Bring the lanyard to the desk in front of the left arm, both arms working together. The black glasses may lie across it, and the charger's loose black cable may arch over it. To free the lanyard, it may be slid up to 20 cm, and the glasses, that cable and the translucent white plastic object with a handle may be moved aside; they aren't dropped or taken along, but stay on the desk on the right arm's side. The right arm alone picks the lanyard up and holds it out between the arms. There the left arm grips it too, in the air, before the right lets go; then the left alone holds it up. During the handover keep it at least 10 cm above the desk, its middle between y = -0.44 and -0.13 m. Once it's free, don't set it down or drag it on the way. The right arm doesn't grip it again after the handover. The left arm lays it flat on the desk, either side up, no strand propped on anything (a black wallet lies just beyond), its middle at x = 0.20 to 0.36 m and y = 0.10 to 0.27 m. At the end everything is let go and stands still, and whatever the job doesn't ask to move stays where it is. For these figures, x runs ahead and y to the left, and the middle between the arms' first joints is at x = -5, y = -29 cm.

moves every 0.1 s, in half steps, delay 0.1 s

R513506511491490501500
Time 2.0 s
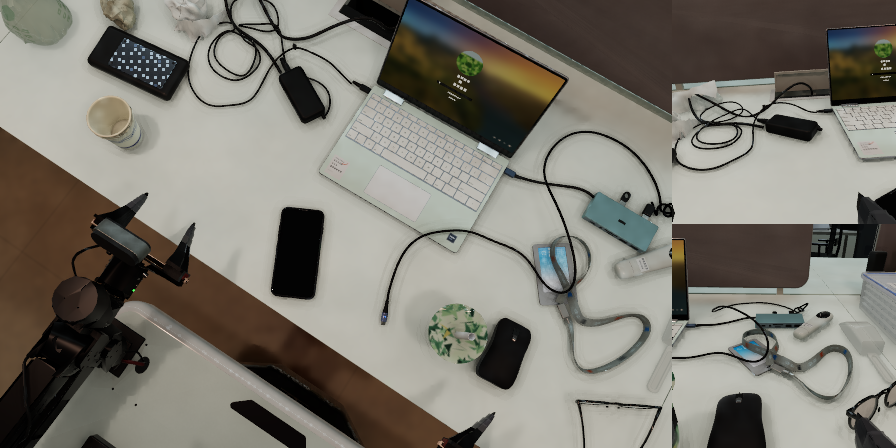C577 R562711223559508581581501441088 L428711307551504586586507449088

R527512523479480500500
R534506538474468499495
R534498547472460496495
R538500550471456494493
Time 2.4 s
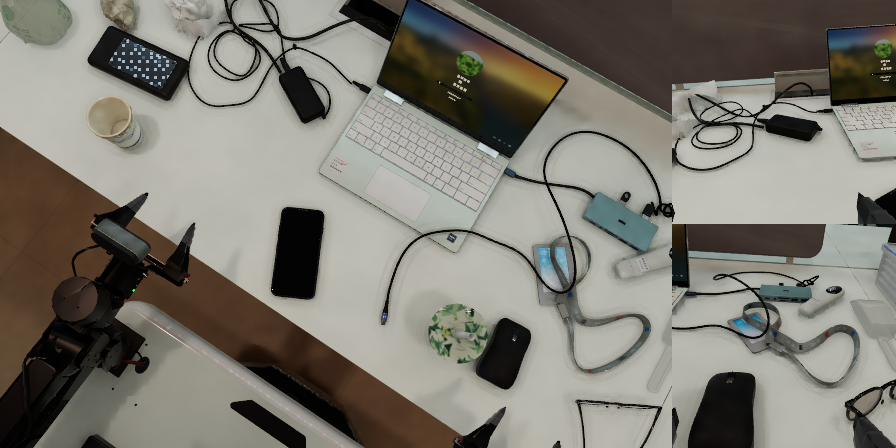C577 R569716228547526584588496452084 L428711307551504586586507449088

R540506549468456493495
R541510546466456494494
R541516543466458497500
R540522541463458501494
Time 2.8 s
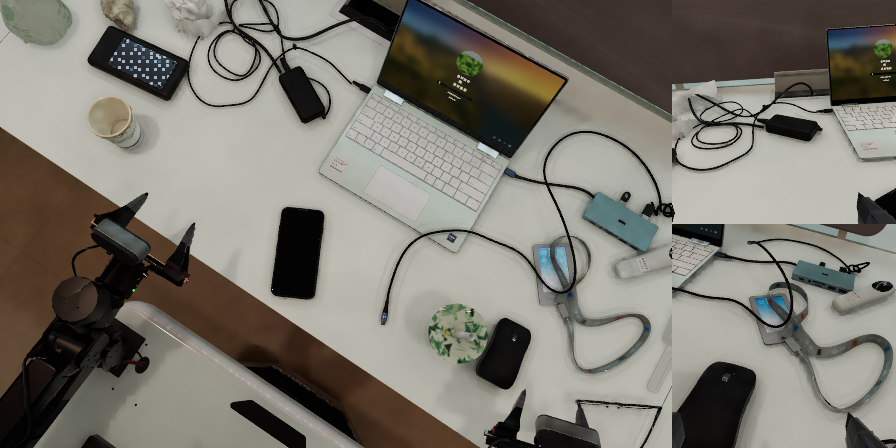C577 R579717237525544586597488478077 L428711307551504586586507449088

R538524541462458502500
R536526537462458502494
R535528535463458503500
R535526535463458503494
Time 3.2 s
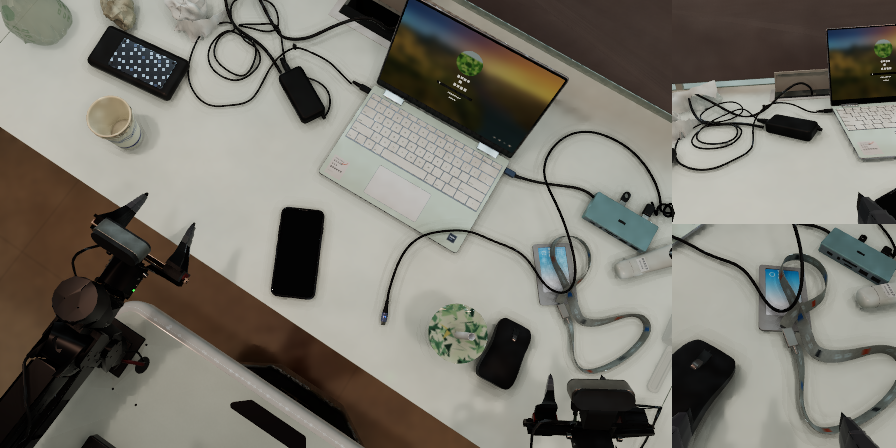C577 R590721245505564577599487505071 L428711307551504586586507449088

R532526535461458504500
R533526532460460503494
R533528529459460505500
R532526528459460505494
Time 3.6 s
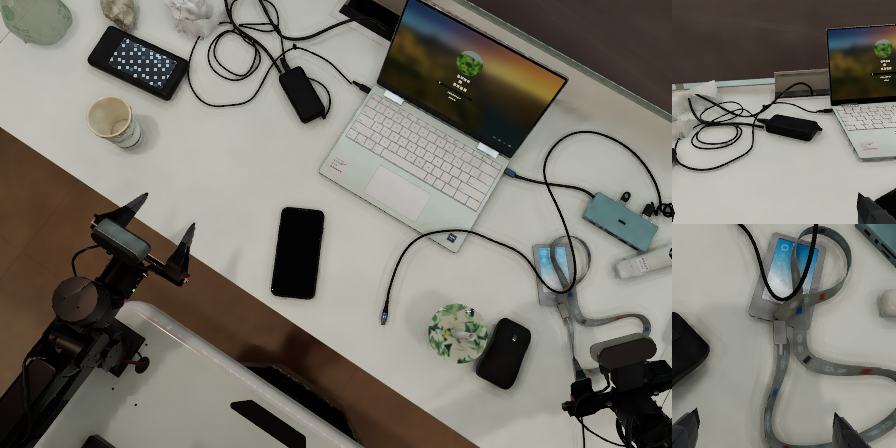C577 R600725254488580559594491532064 L428711307551504586586507449088

R528526525459460505500
R520522518463466508495
R514518513467470507500
R500508500479482508500
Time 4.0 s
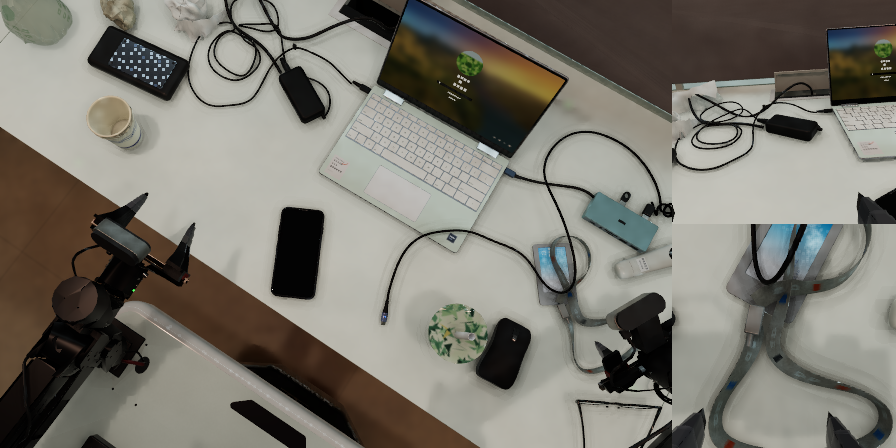C577 R608729261477590537585500552058 L428711307551504586586507449088

R485504490488492507500
R485496490496498505500
R491494496
R492492498
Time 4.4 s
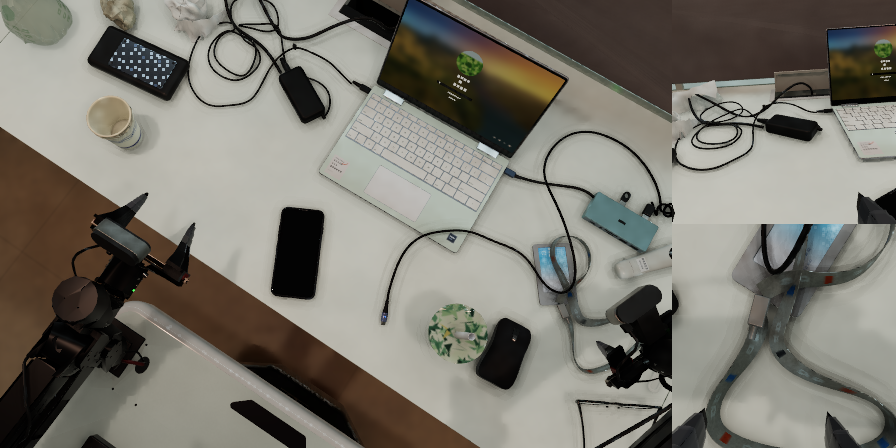C577 R607731261473591532584505555058 L428711307551504586586507449088

R492490498
R494492497
R495494499
hold
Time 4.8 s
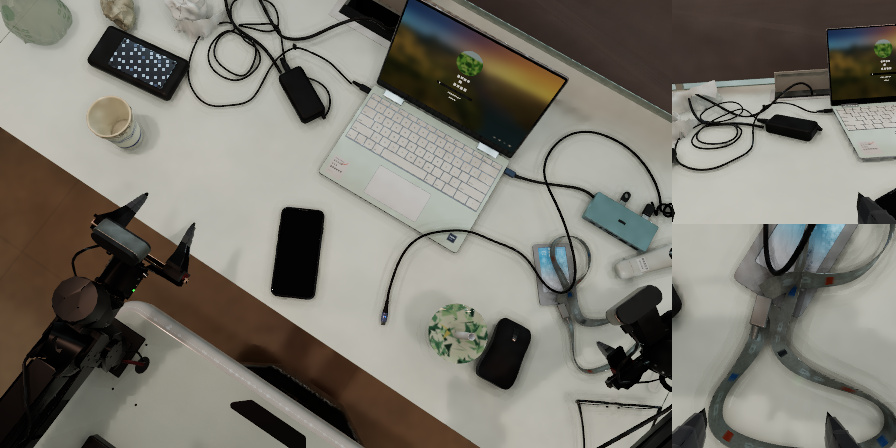C577 R607730260474591532584505555058 L428711307551504586586507449088

hold
hold
hold
R491522508
R483544515
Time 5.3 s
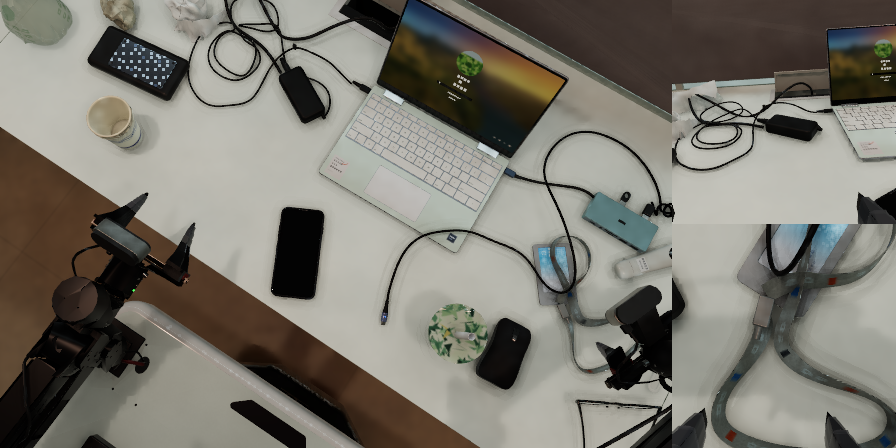C577 R606731260472591531583506555058 L428711307551504586586507449088

R482556524
R486552527
R490542522
R494530517502504499500
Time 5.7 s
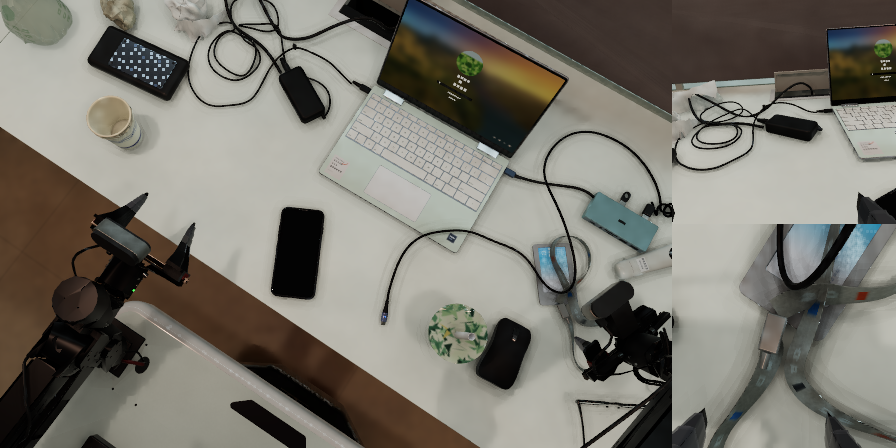C577 R601742263472591531583507556058 L428711307551504586586507449088

R496524514
R497522511
R496520509
R498518508
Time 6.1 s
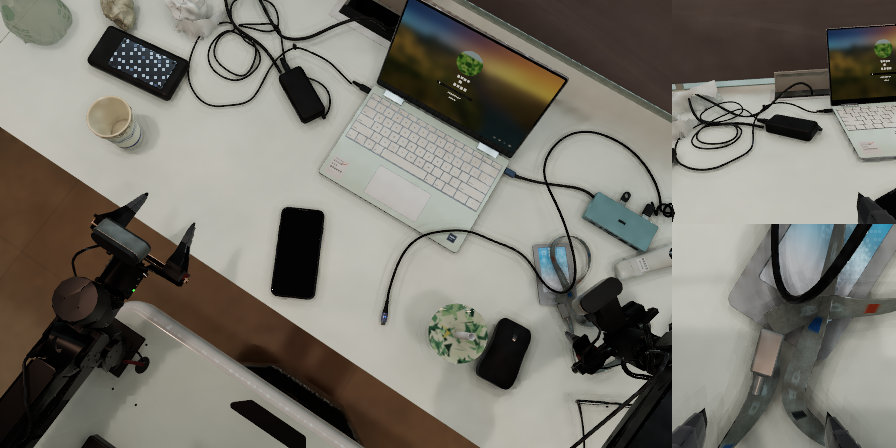C577 R600745265472591531583507555058 L428711307551504586586507449088

R498516508
R498516508
R497518506
R499518505
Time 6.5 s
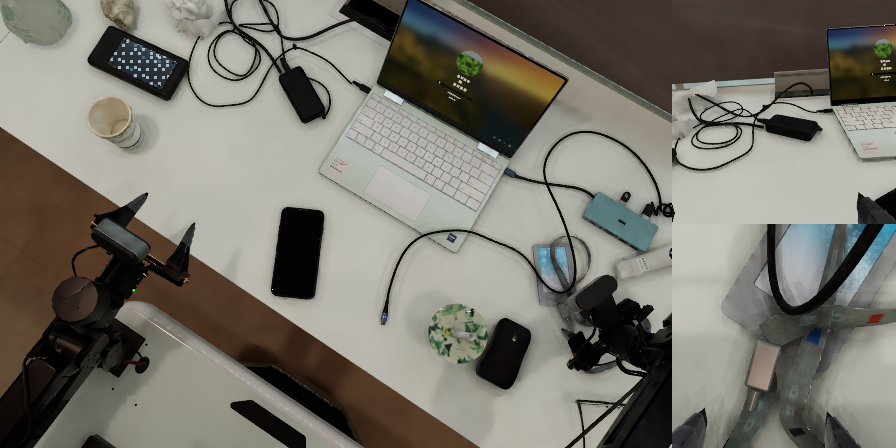C577 R600747266473591532583506555058 L428711307551504586586507449088

R499514503500502500460
R501510502500502500460
R500508500500502500460
R504510495496502498470
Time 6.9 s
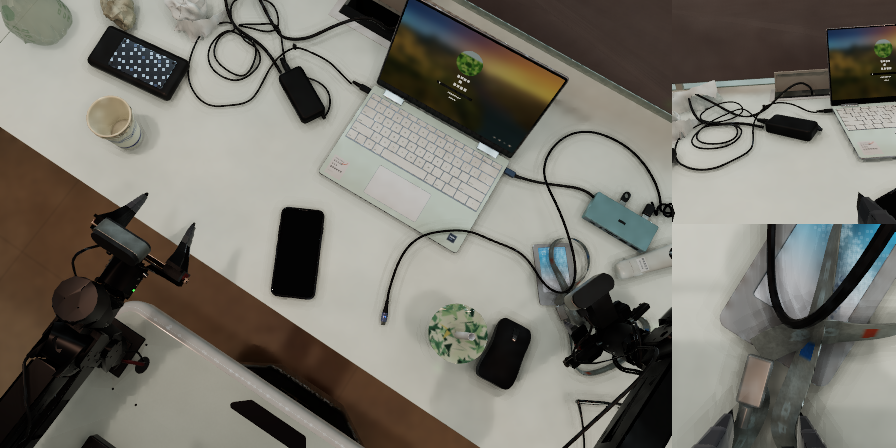C577 R599748267472590533583506555031 L428711307551504586586507449088

R504510495496502498471
R504510495496502498471
R504510495
R504508495
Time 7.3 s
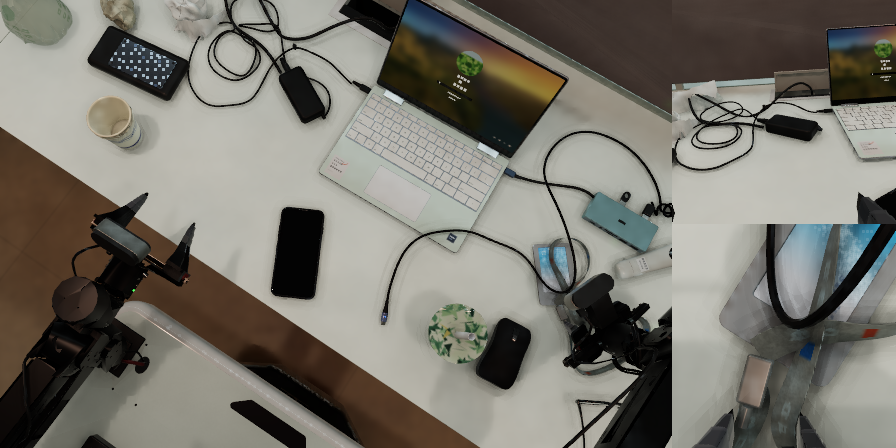C577 R599748267473590533584505555031 L428711307551504586586507449088

R505508497
R505508497
R502506496
R502508496
R503506498
R503506498
R510492489493500495490
R518480483488500491490
R524466470482500489490
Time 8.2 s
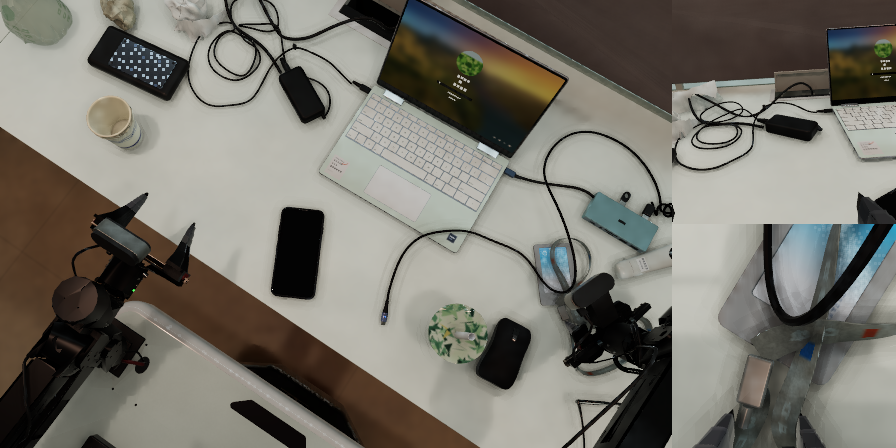C577 R601747266477593529584504555030 L428711307551504586586507449088

R523458464482498489490
R527454454484500493490
R527456452487498494490
R528460444495498499490
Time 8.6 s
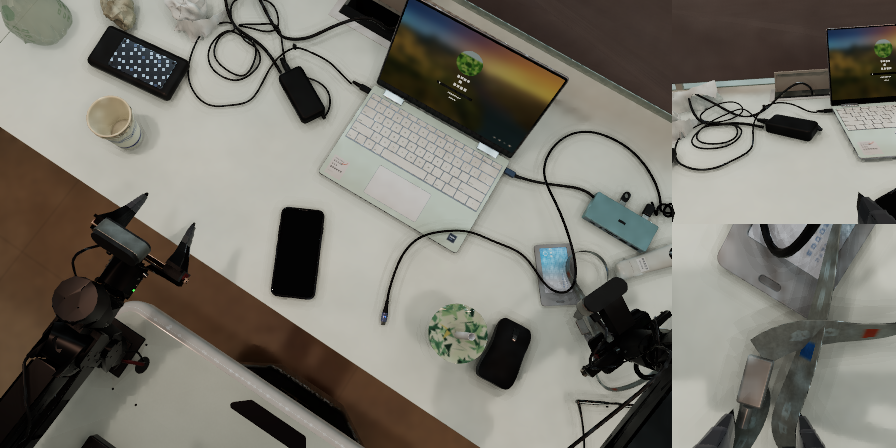C577 R607740259485597518585504553030 L428711307551504586586507449088

R528466440
R518474459
R506460462514496508490
R495446452521496513490
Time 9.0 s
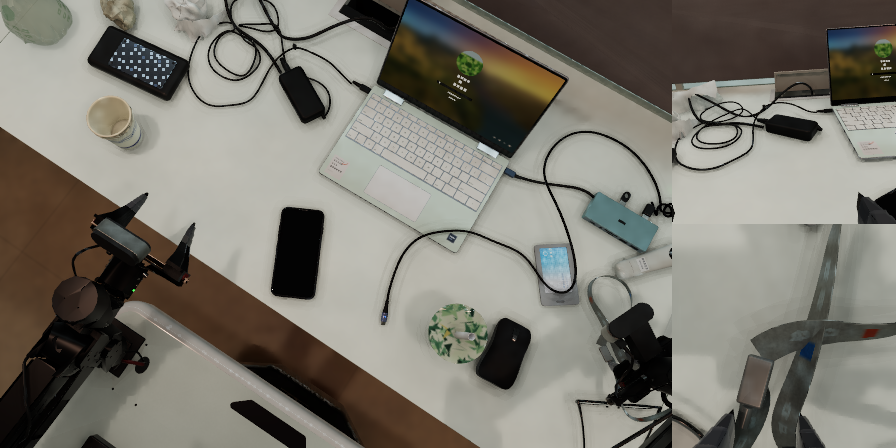C577 R613737248484597516585505553030 L428711307551504586586507449088

R477434456530496520490
R470434457531498521490
R471456482523498516490
R480472502516496507490
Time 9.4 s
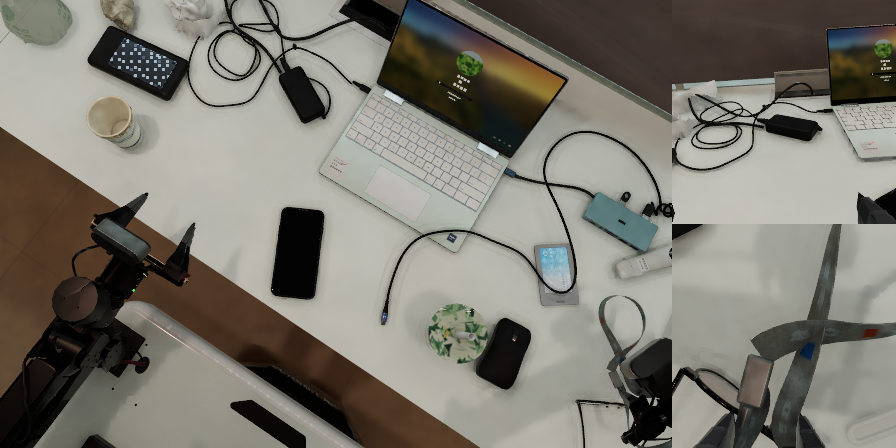C577 R611728238475593529585507552030 L428711307551504586586507449088

R486484515511496503490
R489484513509498504490
R491484512509498504490
R493484511508498502490
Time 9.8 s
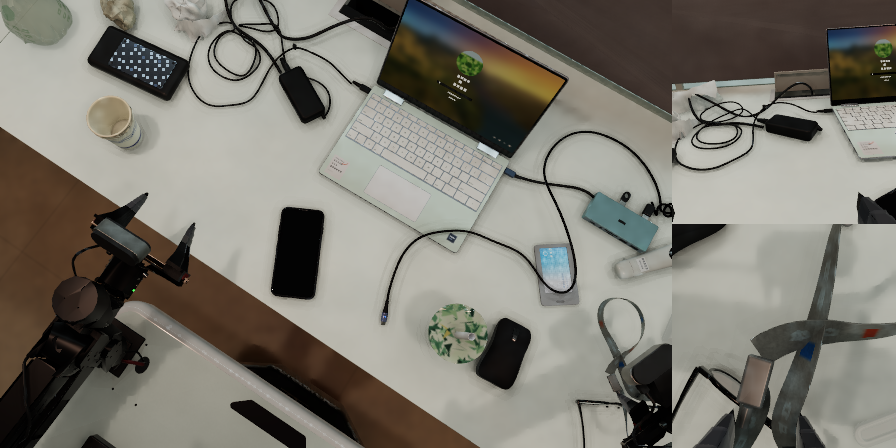C577 R610727239474592530584506554030 L428711307551504586586507449088

R493488508505500501490
R496492505
R498494504
hold
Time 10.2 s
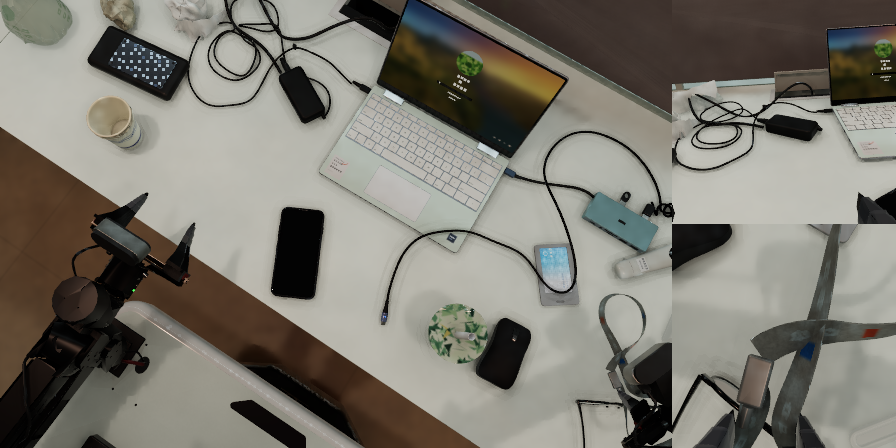C577 R609726240474591532584505554030 L428711307551504586586507449088

hold
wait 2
R481488504503496498490 L509492499498504504500
R463474508507494496490 L516484500497508506500
R439452515510492494490 L529468497497516511495
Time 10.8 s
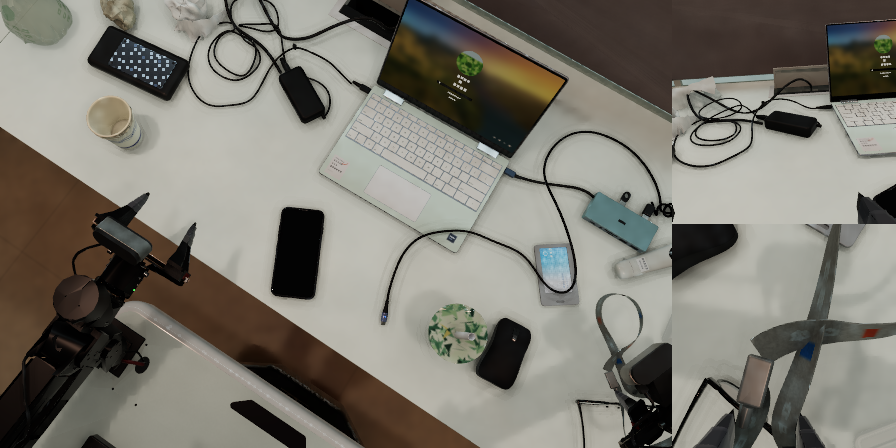C577 R605724240473591532583505555030 L429711307552507585585508448088

R426438520514490492490 L536458495497520515495
R418434522515488489490 L547452493495526519492
R415434522515488489490 L553454495493528523494
R415436522515488489490 L554456494492530526492
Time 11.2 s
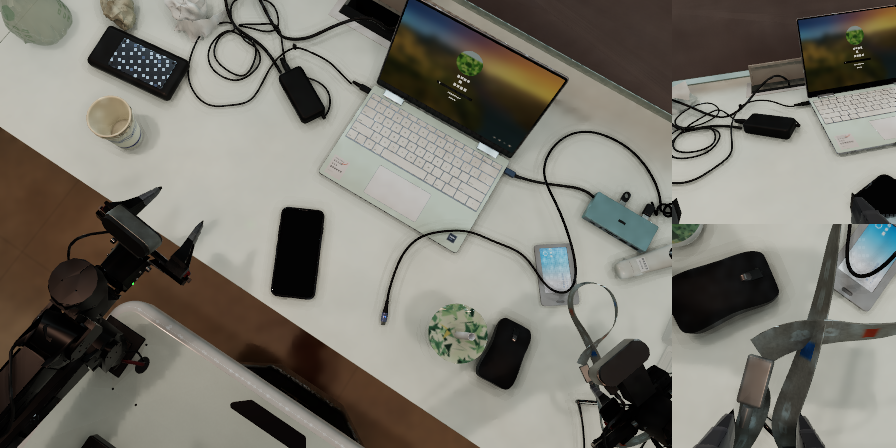C577 R589711244475589538578495562030 L437703307562517577575514436079

R414438523514490492490 L553460492492532526495
R410444525512490493490 L553464492492532526492
R407450527509488495490 L555468491490532527495
R402464530505488497490 L555468491489532525492
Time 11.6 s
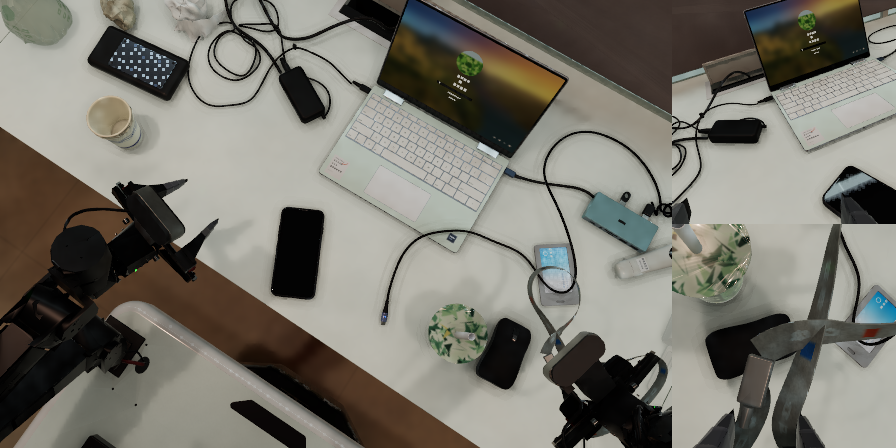C577 R571699248477587543572486568030 L447695306571532562559520422069

R398476532500488500490 L552470490491530524495
R399490533497488502490 L551474489491530524492
R402500534494488501490 L551476489490532527495
R403504536491490501490 L551476489490532527492
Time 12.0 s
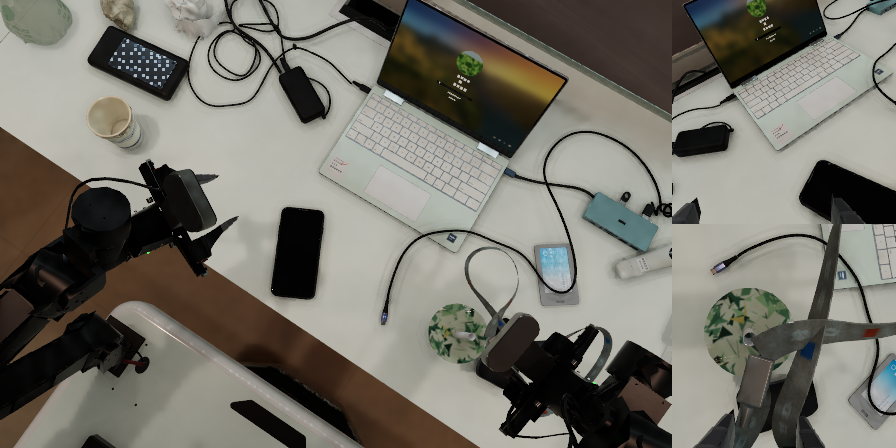C577 R550696255470587539564488576030 L457690306574548546541522411060

R404504538490490499490 L549480488489532525494
R404504538491490501490 L548482486489532525492
R405508539491490501490 L548482486489532525495
R404508542491490501490 L547484484489532525493
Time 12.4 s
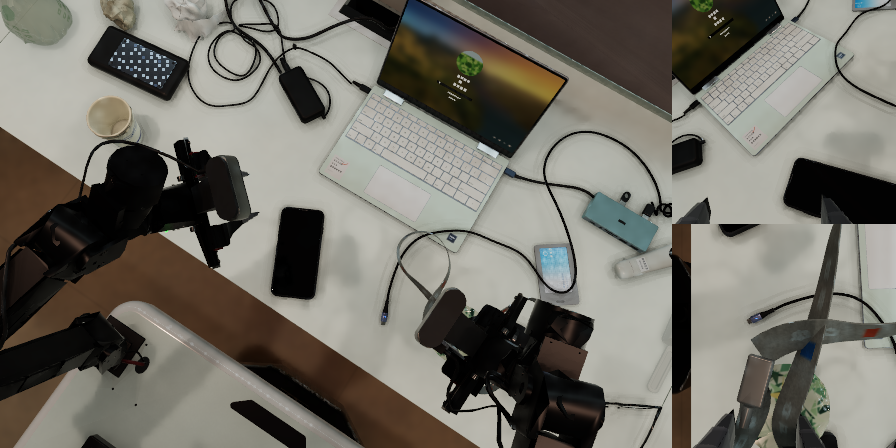C577 R529696261464588530556494583030 L467686305573562529520521404050

R402508543493488500490 L545486485489530525495
R406508541493490500490 L538490485491528521494
R409508539493490500490 L531490486491524517500
R427506533493492500490 L522492487492518514500
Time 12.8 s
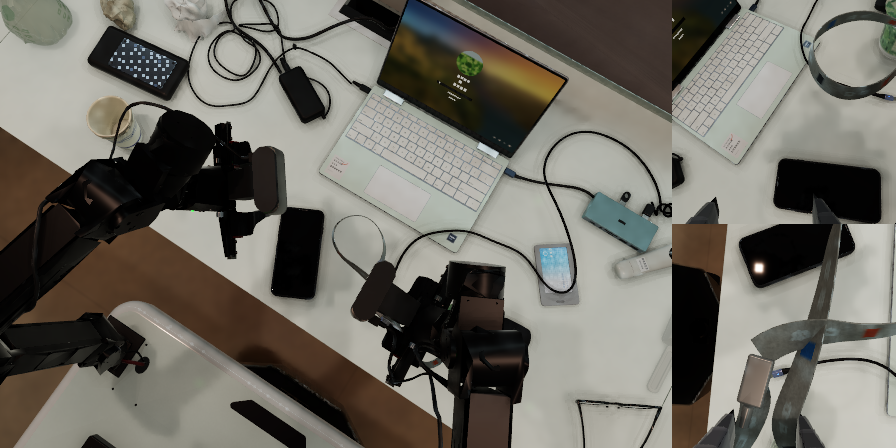C577 R509697268460589523547499588030 L475683305567573514502517402043

R442506527493494500490 L517494485493516511500
R472506516 L508496486494510506500
R493506508 L503498489497506502500
R506506506 L499496491
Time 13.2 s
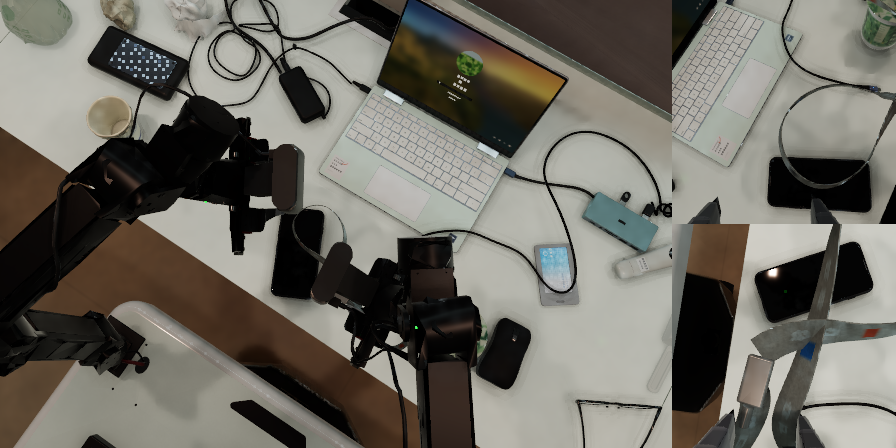C577 R501697271458589518544502590030 L477683304563577509496515401043

R507506508 L500496493
R507506508 L500496493
R508506507 L500496493
R506504506 L501498495
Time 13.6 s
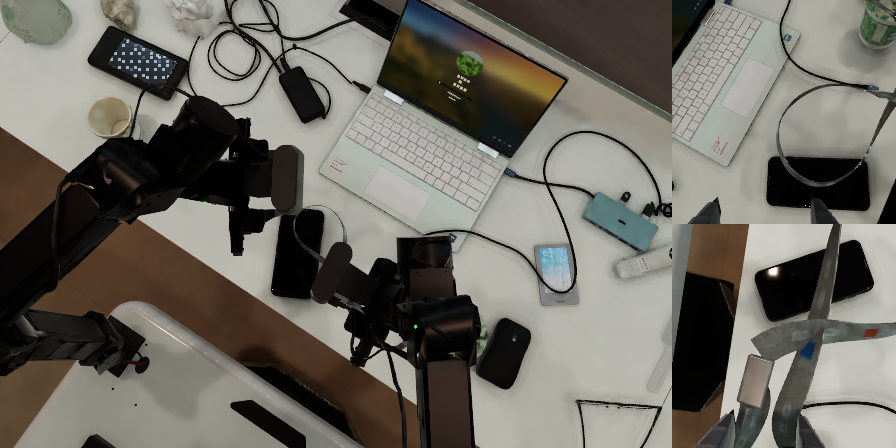C577 R501697271459589518544502590030 L477683304564577508496514401043

R502502503 L501498495
hold
hold
hold
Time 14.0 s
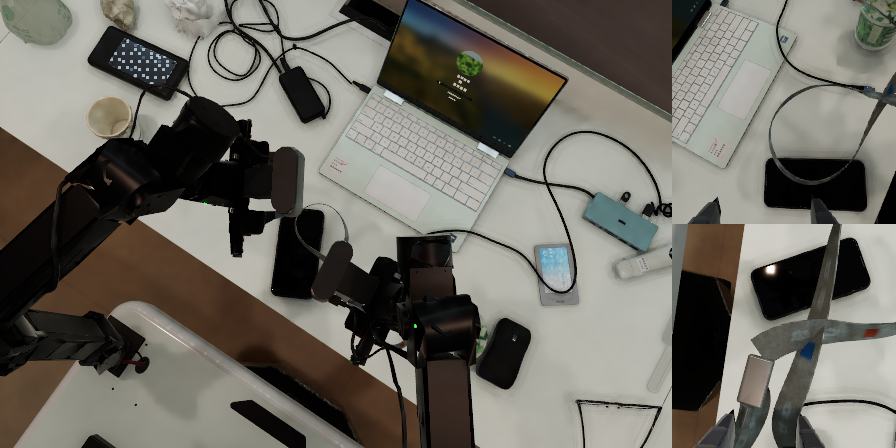C577 R501697272460590519544501590030 L478683303564577507495514401043

hold
L514514501505500497500
L529528502510500494500
L539538507512500493500
L539534515512498493500
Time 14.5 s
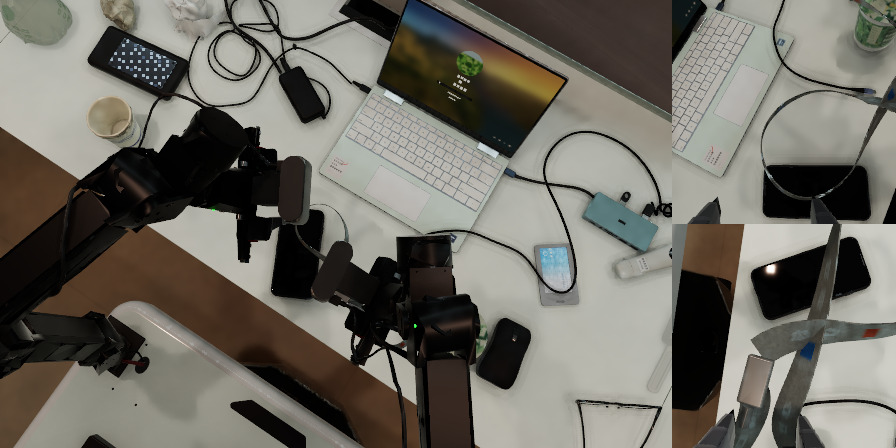C577 R501698272460590519544501590030 L482688302565575508493517402043

L533526513510496494500
L526520513509496495500
L520518511505496497500
L516518512
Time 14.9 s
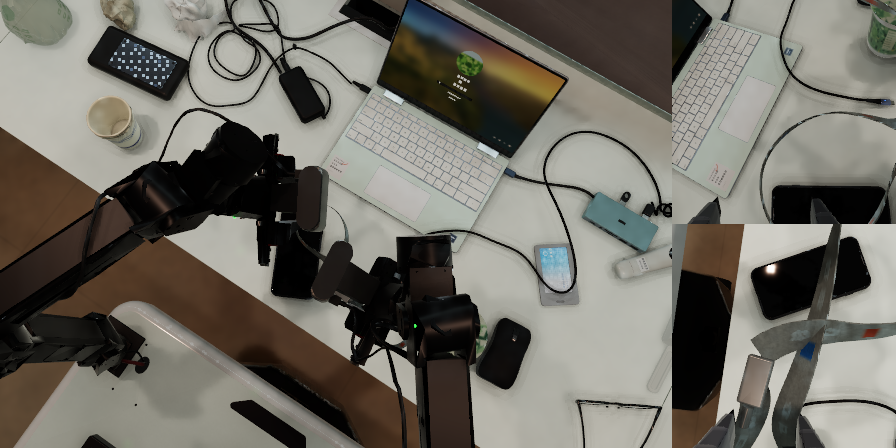C577 R501698272460590519544501590030 L487692303568573511493522403043

L515516510
L513514511
L512514509
L512516509
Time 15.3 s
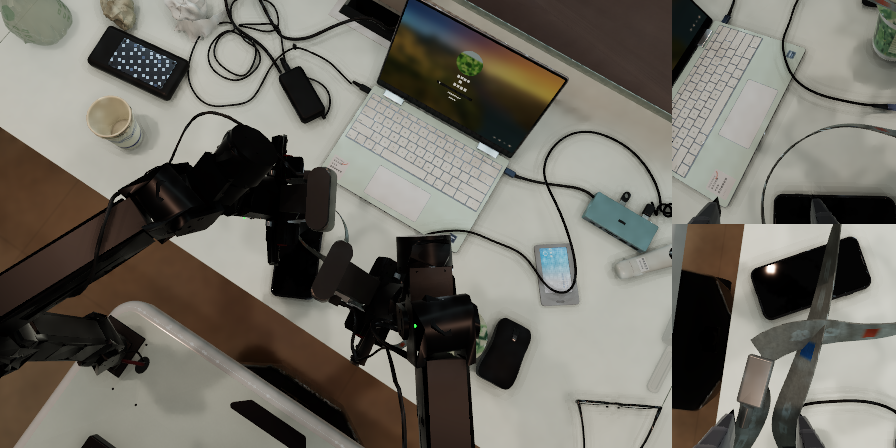C577 R501698272460590519544501590030 L489694304568573512494522403043

L512516509
L508510509
L502506508503498501460
L501504506503498501460
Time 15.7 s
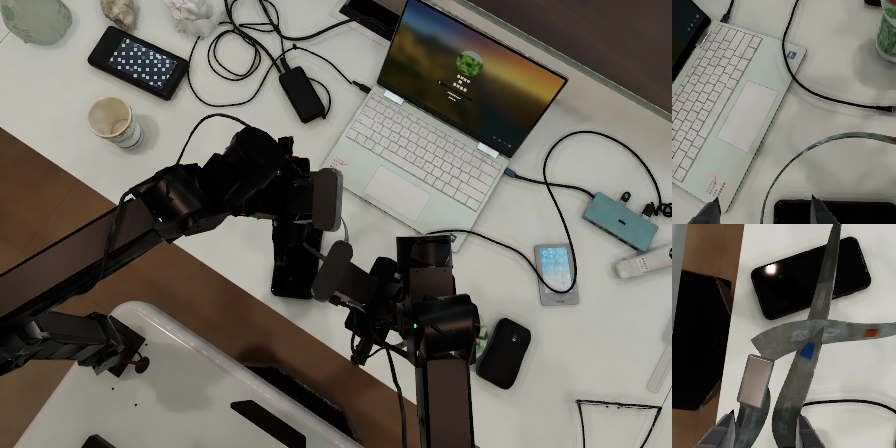C577 R501698272460590519544501590030 L491696304568573512494522403028

L501504506503498501472
L500504507503496501493
L500504507
L499504505
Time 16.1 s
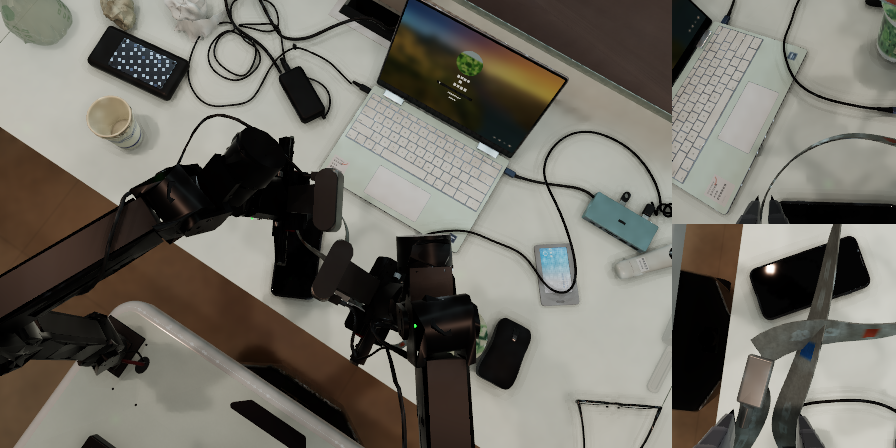C577 R502698272460590519545501589030 L491696304568572512494522403004

L497502506
L496502505
L498502504
L498502504
L498502504
L498502504
L498502504
L497502502
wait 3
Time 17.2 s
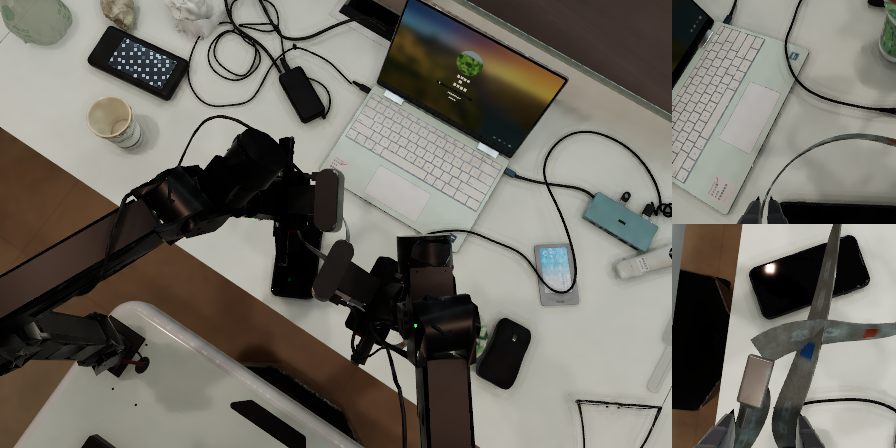C577 R502698272460590519545501589030 L491696304568572513494523403004

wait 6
R500500500500500500531
R500500500500500500531
R500500500500500500527
R502500503502502499508 L513490486496508493498
R500498504 L515490482495510491498
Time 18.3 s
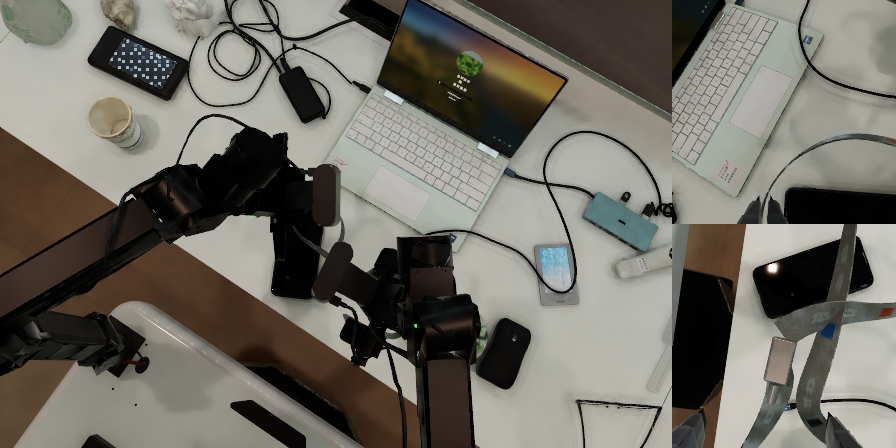C577 R501698271460590518544502590060 L489697306565574517497524403003

R500500504 L513492486496508493498
R502500503 L509494492498506497498
R514478496 L505496497
R526454489
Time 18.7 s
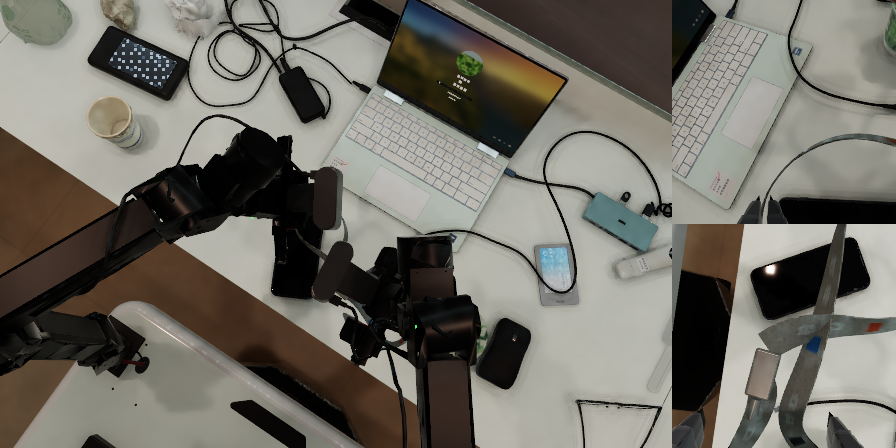C577 R501696272460589519544501590060 L491696305567573514495523403003

R548442475505500513500
R567448463508498525500
R554462469508498525500
R526474478507494519500
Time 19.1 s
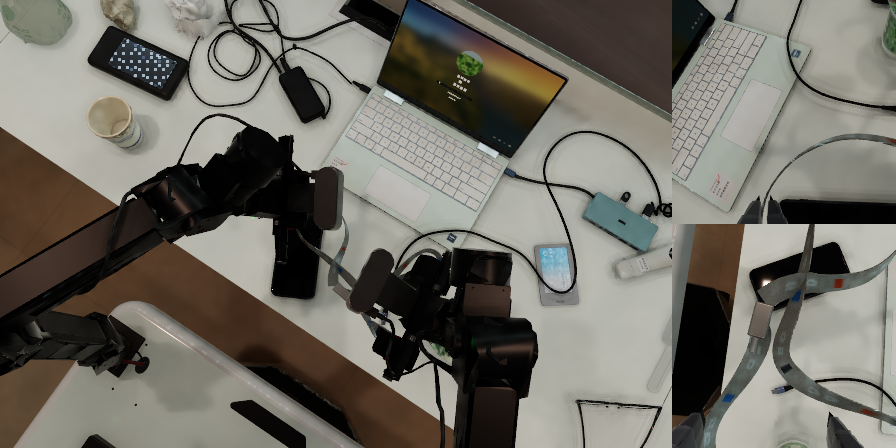C577 R514685268452584526548500588060 L491696305567573513494523403003

R507488484504494514500
R507492489503496512500
R508492491503498510500
R508492491502498508500
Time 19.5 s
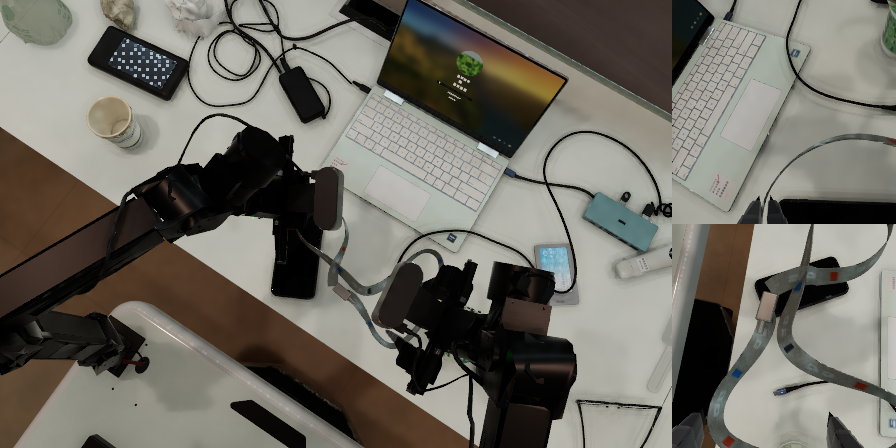C577 R516684266445579527546501589060 L491696305567573513494523403003

R506492490502498508500
R506492490503498510500
R503494494502498508500
R500496496
